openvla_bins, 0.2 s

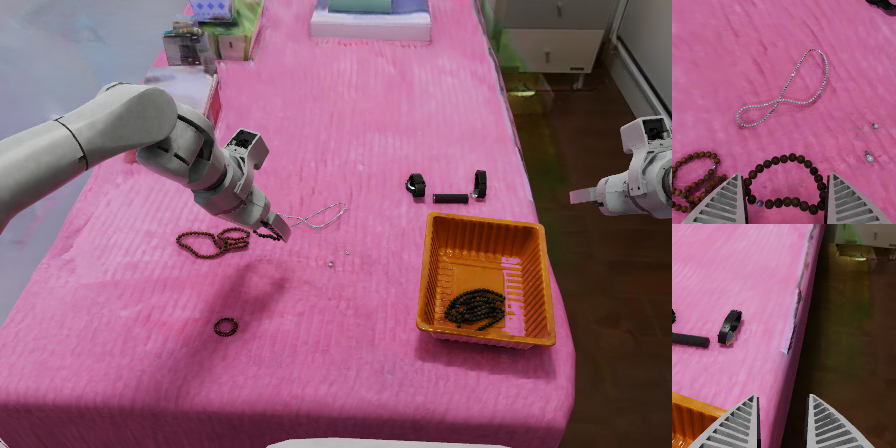R 426 -47 988, -7 3 100, 99 -10 8, 35. L -120 9 1030, 23 34 91, 89 30 -34, 63. Camera 805, -2 -73 -69

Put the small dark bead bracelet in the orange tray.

128 128 128 128 128 128 80 145 126 123 129 128 128 125
